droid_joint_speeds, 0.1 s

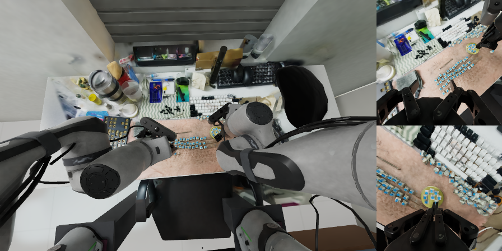R joints 10 22 1 -149 -4 171 -20, 412 -271 31, 0 0 -100, 55 -83 0, 3. L joints 122 -18 -155 -145 48 189 -52, 398 9 122, 33 -24 -91, -58 -82 1, 88. Camera 320 -65 714, 21 -5 -98, -7 -100 4

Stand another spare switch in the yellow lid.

[-0.04, 0.05, 0.03, 0.04, 0.00, 0.00, -0.02, 1.00, 0.00, 0.00, 0.00, 0.00, 0.00, 0.00, 0.00, 0.00]
